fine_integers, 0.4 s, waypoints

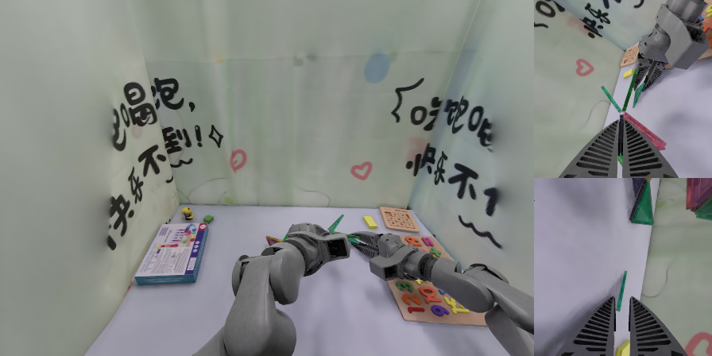R 426 -279 27, 82 37 -44, 39 21 90, 23. L 330 -129 141, 75 -45 -49, -62 -20 -76, 4. Base. Camera -120 24 584, 87 0 -50, 0 -100 0
42562,-27911,2681,11967,19096,11722,2285,33010,-12912,14135,-17480,17972,-14287,365,0,0,0

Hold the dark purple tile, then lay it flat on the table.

40013,-29406,3588,12404,19733,11009,2376,32926,-12982,14032,-17475,17954,-14283,0,-53,-3,2
